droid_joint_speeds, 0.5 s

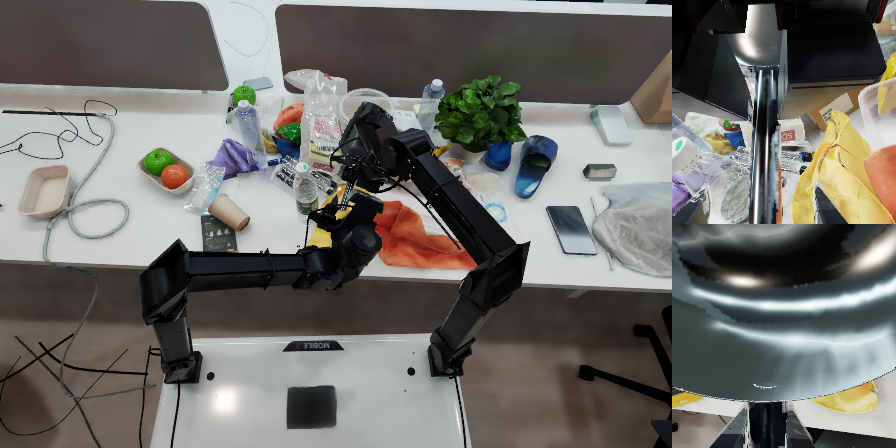R joints 31 94 98 -62 -4 45, 347 -92 251, 40 33 -85, -16 -89 -42, 17. L joints -72 104 73 6 -67 5, 296 -75 237, 98 -5 -19, -13 -88 -46, 49. Camera -185 -37 925, 53 -2 -85, -3 -100 1

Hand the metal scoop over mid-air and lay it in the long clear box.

[-0.15, 0.07, 0.13, -0.24, -0.04, -0.44, 1.00, -0.11, 0.06, 0.72, -2.06, 0.02, -1.70, 0.00]
